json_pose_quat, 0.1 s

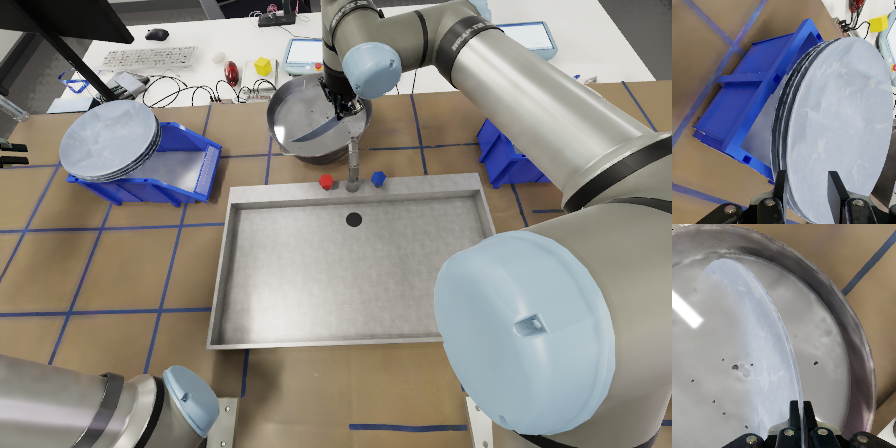R 758 -1 183, 17 7 -98, -75 -64 -17, 5. L 626 714 249, 44 -55 -71, 42 -57 70, 31. Camera 227 -10 687, 41 4 -91, -2 -100 -6
{"right": {"position": [0.758, -0.001, 0.183], "rotation": [0.066, -0.904, 0.418, -0.063], "gripper": 0.005}, "left": {"position": [0.626, 0.714, 0.249], "rotation": [0.357, 0.877, 0.293, 0.130], "gripper": 0.031}}

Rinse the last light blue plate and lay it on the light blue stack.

{"right": {"position": [0.758, -0.001, 0.179], "rotation": [0.062, -0.905, 0.417, -0.061], "gripper": 0.000}, "left": {"position": [0.625, 0.714, 0.249], "gripper": 0.032}}
